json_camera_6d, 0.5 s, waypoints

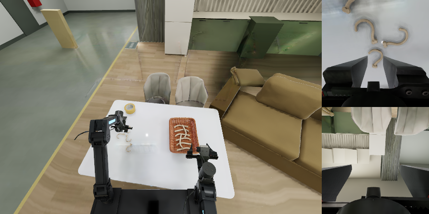R 231 229 766, 9 -66 75, -100 -3 9, 86. L -315 207 1088, 1 51 86, -99 -9 7, 28. Camera 1052, -1 -66 -75
{"right": {"position": [0.231, 0.229, 0.766], "rotation": [0.035, 0.753, 0.657, -0.996, -0.030, 0.088], "gripper": 0.086}, "left": {"position": [-0.315, 0.207, 1.088], "rotation": [-0.116, 0.853, -0.509, -0.993, -0.093, 0.071], "gripper": 0.028}}

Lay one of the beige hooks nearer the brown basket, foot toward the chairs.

{"right": {"position": [0.231, 0.229, 0.766], "rotation": [0.035, 0.753, 0.657, -0.996, -0.030, 0.088], "gripper": 0.086}, "left": {"position": [-0.313, 0.243, 1.121], "rotation": [-0.141, 0.758, -0.637, -0.990, -0.099, 0.101], "gripper": 0.028}}
